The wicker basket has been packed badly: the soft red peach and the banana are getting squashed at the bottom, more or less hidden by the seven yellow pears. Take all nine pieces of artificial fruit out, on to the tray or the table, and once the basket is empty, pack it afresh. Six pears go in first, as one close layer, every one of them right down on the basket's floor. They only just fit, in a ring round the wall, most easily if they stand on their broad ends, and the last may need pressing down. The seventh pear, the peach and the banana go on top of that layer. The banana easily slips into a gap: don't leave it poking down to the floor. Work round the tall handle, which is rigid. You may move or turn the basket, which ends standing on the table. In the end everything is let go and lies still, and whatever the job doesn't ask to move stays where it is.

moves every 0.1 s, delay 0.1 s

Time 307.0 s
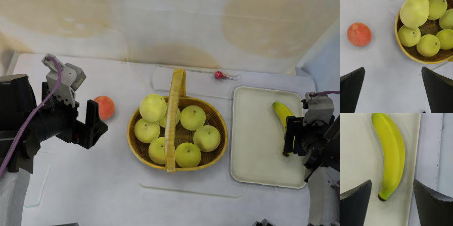C566 R590703324507568573600490499062 L457666320550563560585479451085

R498510496497502501500 L501480500506500499500
R498510496497502501500 L501480501506500499500
R499509496497501501500 L501480501506500499500
R500505497 L501480501506500499500
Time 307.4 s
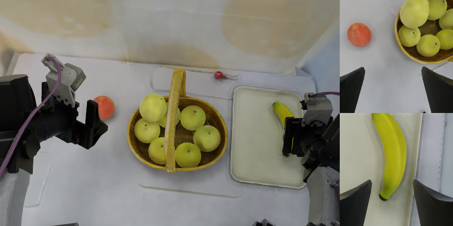C566 R589705323507569572600491499062 L457666320550562560585479451085

R500502499 L501480501506500499500
L501480500506501499500
L501483500505501499500
L501490499503500499500
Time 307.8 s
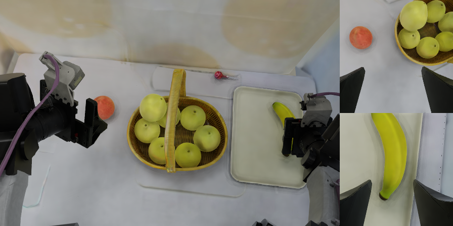C566 R589705323507570571600491498062 L457662321551560562584481450085

L500494499
L500495499
L500495499
L500495499
L500495499
L500495499
L499496500
L499497500
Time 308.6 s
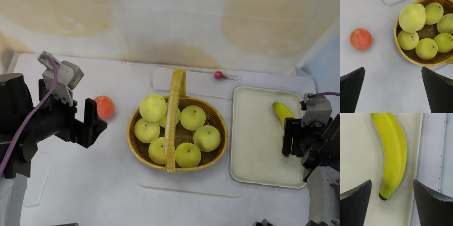C566 R590705323507570571600491498062 L457662320550559563585481450085

L500498500
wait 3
R501506506
R502512513
R503518519
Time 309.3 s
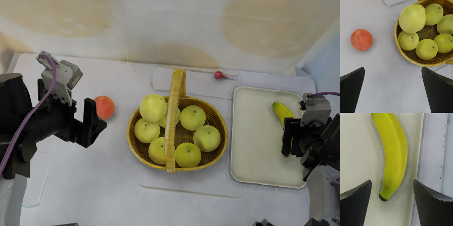C566 R590708326507570571600491500062 L457661320550559563584481450085

R503518519
R502513514
R502510512
R504506513
